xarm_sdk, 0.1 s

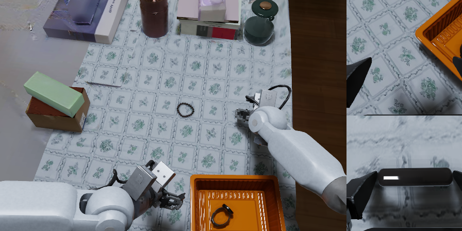R 725 -180 7, 58 -3 -82, -5 -100 -1, 92. L 390 67 143, 53 -35 -77, -57 -82 -1, 98. Camera 92 20 1015, 50 7 -86, 14 -99 0
right.set_servo_cartesian([724.7, -180.0, 6.8, -179.6, -35.3, -3.3])
right.set_gripper_position(798)
left.set_servo_cartesian([389.6, 67.5, 142.6, -179.2, -39.4, -34.9])
left.set_gripper_position(847)

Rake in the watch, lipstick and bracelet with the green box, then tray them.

right.set_servo_cartesian([724.7, -180.1, 6.7, -180.2, -35.3, -3.0])
right.set_gripper_position(677)
left.set_servo_cartesian([402.4, 125.9, 156.4, -179.1, -41.9, -31.0])
left.set_gripper_position(850)
